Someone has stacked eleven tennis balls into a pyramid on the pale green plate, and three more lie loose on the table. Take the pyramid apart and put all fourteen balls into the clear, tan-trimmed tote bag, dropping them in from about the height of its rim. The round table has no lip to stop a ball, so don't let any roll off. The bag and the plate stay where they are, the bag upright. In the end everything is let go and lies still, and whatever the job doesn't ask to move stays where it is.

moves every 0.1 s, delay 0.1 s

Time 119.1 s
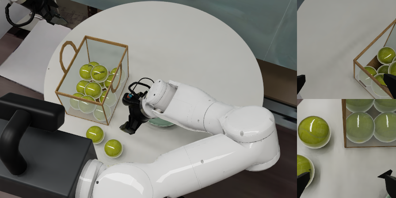C557 R481764394450584522533495594087e556664330 L424717477551581529548500413087e351659391

R488522449497496506500e506511483
R494508478498498503500e502504493
R499501495
hold
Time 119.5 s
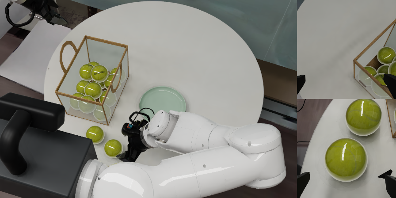C557 R478772377444581517529500596087e558668324 L424717477551581529548500413087e351659391

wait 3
R493510503
R485520506
R482526506
R482527505
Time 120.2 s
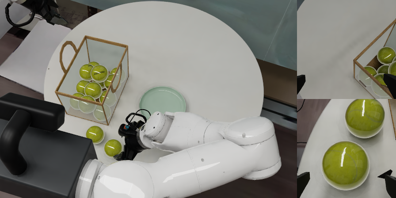C557 R474777378444581517529500596087e557670330 L424717477551581529548500413087e351659391

R485522504
R488517503
R494509502500501500460
R498503501500501500460
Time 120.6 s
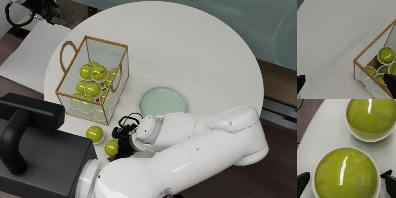C557 R469785379444581517529500596081e553675339 L424717477551581529548500413087e351659391

R500500500500500500460
R500500500500500500460
R500500500500500500460
R500500501500500500460
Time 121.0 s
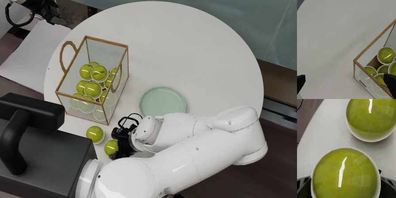C557 R469785379444581517529500596063e553675339 L424717477551581529548500413087e351659391

R500491501
R500482500
R499472501
R499468500
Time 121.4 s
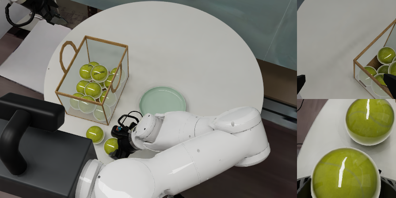C557 R469781380444581517529500596063e554673337 L424717477551581529548500413087e351659391

R499479501
R499492501
hold
hold
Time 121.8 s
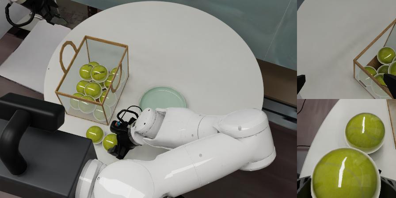C557 R469774380444581517529500596063e555669333 L424717477551581529548500413087e351659391

hold
R500486500500503500490
R500473501500507500490
R496457508501510500490
R494447512501512500490
R491444520502512501490
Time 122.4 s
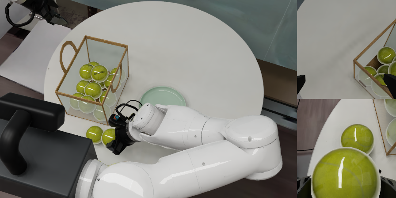C557 R469762381447582522540501591063e557666328 L424717477551581529548500413087e351659391

R490446524502512501490
R488451532502512500490
R485455537502511500490
R486467536502509499490
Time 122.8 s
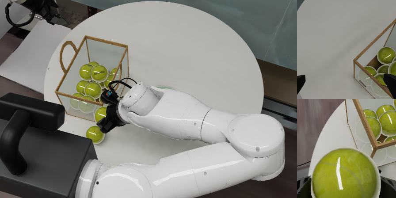C557 R464742391451581532557502582063e556660327 L424717477551581529548500413087e351659391

R488477534502508499490
R488486532501508499490
R488490533501507500490
R487496533501507500490
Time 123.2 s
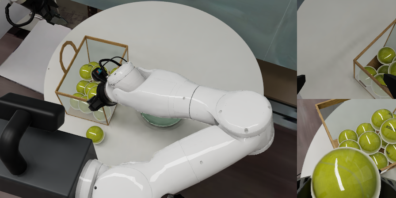C557 R459733404456581539567500574063e551655337 L424717477551581529548500413087e351659391

R488501533501508500490
R487508530500507500490
R488513530500507500490
R490518527500508500490
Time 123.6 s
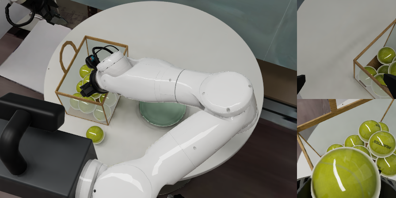C557 R454735417461581544574500567063e544654348 L424717477551581529548500413087e351659391

R491521523500508500490
R493519516500506500490
R495515511500504500490
R498510506500502500525
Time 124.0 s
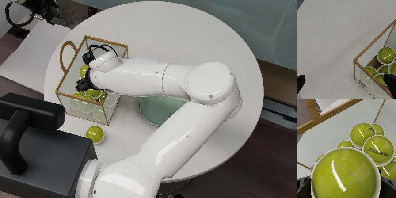C557 R451742425465581547580500559063e538658356 L424717477551581529548500413087e351659391

R499506502500501500525
R500500501500500500522
R500496500500500500505
R501488494
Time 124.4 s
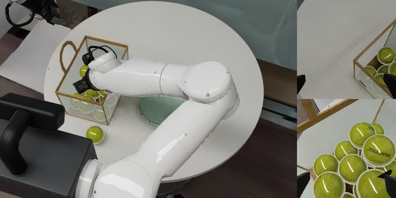C557 R451743425465581548581500558087e537658357 L424717477551581529548500413087e351659391

R502481488499501499500
R502477475496502497500
R503474466494503495500
R501483478497501497500
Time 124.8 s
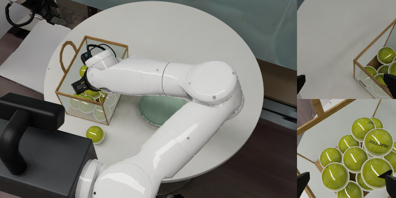C557 R452736418469584544583501556087e538654355 L424717477551581529548500413087e351659391

R499492495
hold
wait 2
R502501490498501498500
R503502479497501497500
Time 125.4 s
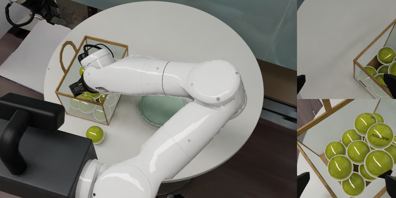C557 R452733414471586543583500555087e538651353 L424717477551581529548500413087e351659391

R503504470495501496500
R504506466493501495500
R504510467492500495500
R503515468492500495500
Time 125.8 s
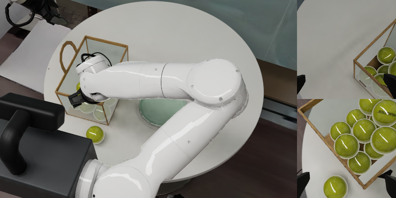C557 R454735402477590536585500553087e538648352 L424717477551581529548500413087e351659391

R504521471494501496500
R503525474496501497500
R502531479498500499500
R501533484501500501500
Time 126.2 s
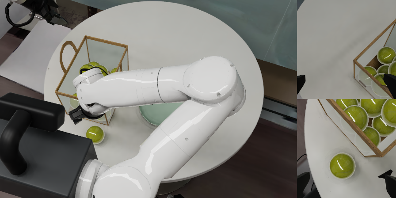C557 R455743391482594530585500552087e537649353 L424717477551581529548500413087e351659391

R501536488502501502500
R501537491503501502500
R501535494502501502500
R501531495
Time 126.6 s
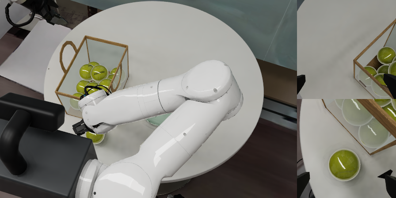C557 R456757389479591535586499551087e537657357 L424717477551581529548500413087e351659391

R501525499500501500500
R500514500
R500512500
R500512502
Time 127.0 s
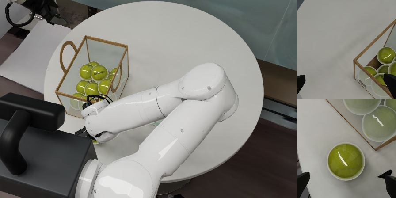C557 R456765388479591536586500551087e536663359 L424717477551581529548500413087e351659391

R500512500
R500510500
R500509501
R500509501
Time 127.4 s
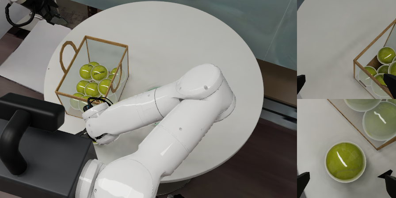C557 R456769388479591536586500551087e535665361 L424717477551581529548500413087e351659391

R499509501
R499509500499501500500
R500505500
R500502500
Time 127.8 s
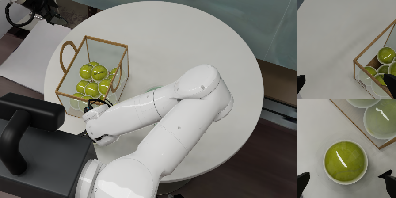C557 R456771388480591536587500550087e534667362 L424717477551581529548500413087e351659391

hold
hold
R498512505
R496522509500499499500
R495527509
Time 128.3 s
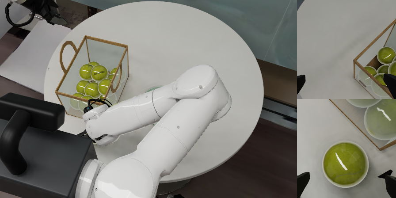C557 R455774390480591536587500550087e533669363 L424717477551581529548500413087e351659391

R495527510
R496524508
R497519506
R498511503500500500460
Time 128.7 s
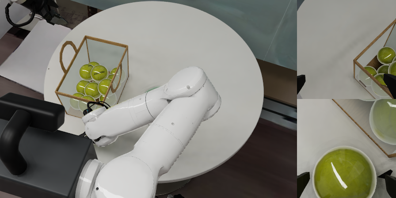C557 R453784393480591535586499551087e528675366 L424717477551581529548500413087e351659391

R499504501500500500460
R499501500500500500460
R499500500500500500460
R500500500500500500460
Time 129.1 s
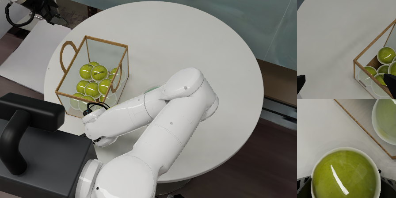C557 R453786394480591535586499551063e528676367 L424717477551581529548500413087e351659391

R500501500500500500460
R499492498
R498483496
R497472495
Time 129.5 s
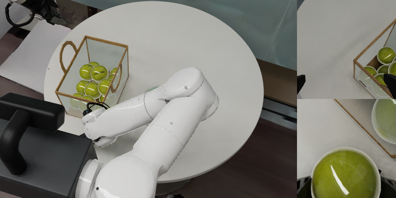C557 R453784393480592535586499550063e528675367 L424717477551581529548500413087e351659391

R498468494
R498479497
R499492500
hold
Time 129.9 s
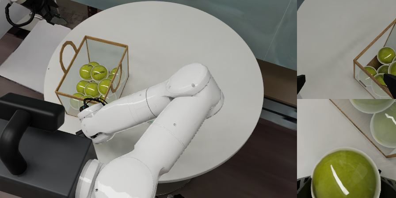C557 R452775391480591535586499551063e530670365 L424717477551581529548500413087e351659391

hold
R501484497501499501490
R502470493502498502490
R501453495503497502490
R500443497503496502490
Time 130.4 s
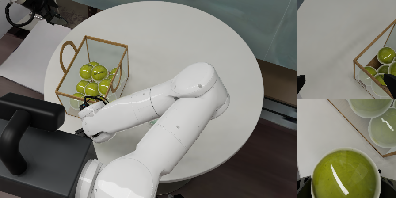C557 R452767389478591536585500552063e533665362 L424717477551581529548500413087e351659391

R497438508505496503490
R496439514505496503490
R495446527505496503490
R493453537505496503490
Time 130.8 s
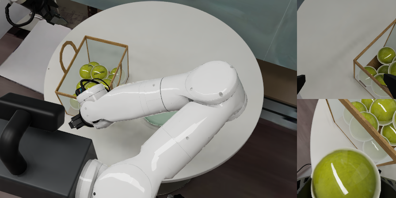C557 R451745392473589538582501557063e538652353 L424717477551581529548500413087e351659391

R494469541505497502490
R494481539504498502490
R494493536502498502490
R494498537503498502490
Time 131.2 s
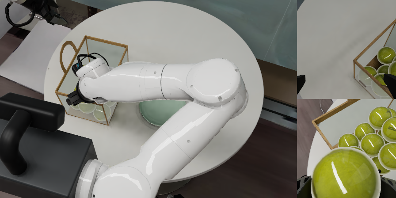C557 R448733407468585541579500561063e538648352 L424717477551581529548500413087e351659391

R494505536502498501490
R494508534502498501490
R494511534502498502490
R495514533502498502490
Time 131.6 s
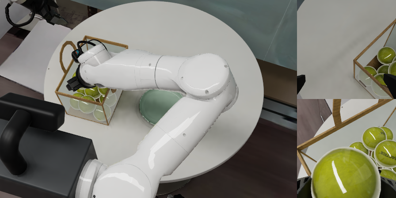C557 R445735421464583543577500564063e533651358 L424717477551581529548500413087e351659391

R495516532
R495517531502499501490
R496514524
R499512517501499501490
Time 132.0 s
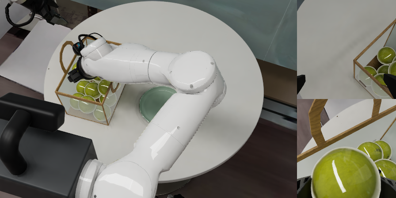C557 R443741433462581544575500566063e529656363 L424717477551581529548500413087e351659391

R499506509500499501526
R501505503500500500526
R500500500500500500522
R500497499500500500505
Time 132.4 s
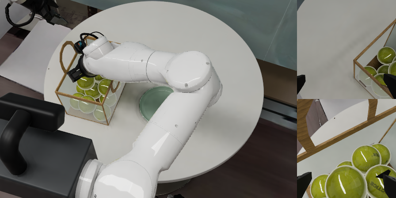C557 R443743437460581544575500567085e528658364 L424717477551581529548500413087e351659391

R506488495
R512480492
R524473486
R532471479
